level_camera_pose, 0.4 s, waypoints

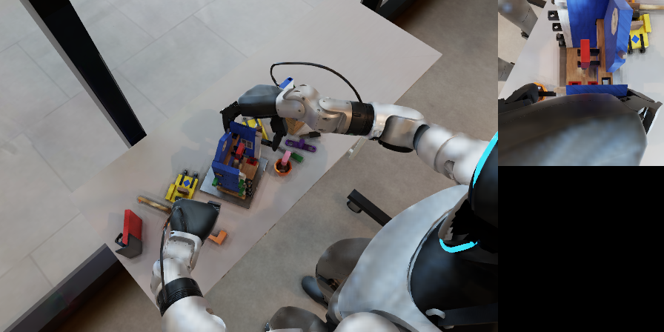R 1 606 338, -18 87 -47, -93 0 36, 91, tips -24 30 129, -30 134 124, -51 43 53. L -92 676 153, 6 100 -4, 43 1 90, 27, tips 20 64 126, 16 93 125, 47 33 51. Camera 719, 0 91 41, 100 0 0
R500651334482587453407500536091t500500500i500500500m500500500 L477669288506600496543501590027t500500500i500500500m500500500

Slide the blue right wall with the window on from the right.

R500652332482586453407500536065t500499500 L477669288506600496544501590023
